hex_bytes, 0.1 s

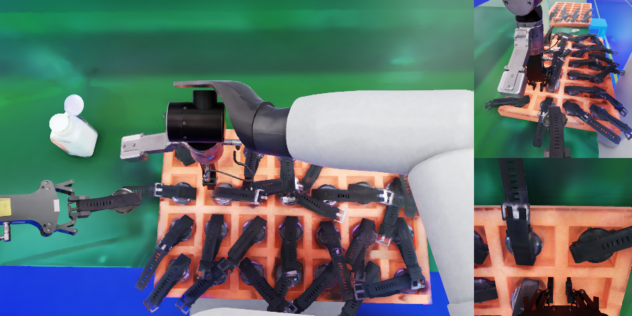R -102 835 236, -4 100 0, 3 0 100, 16. L -317 729 146, 80 59 15, 19 -1 -98, 20. Camera 866, -6 95 30, 100 6 0

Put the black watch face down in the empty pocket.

7F7803800800800800FFF83E7EE83E8877FE79CFFF
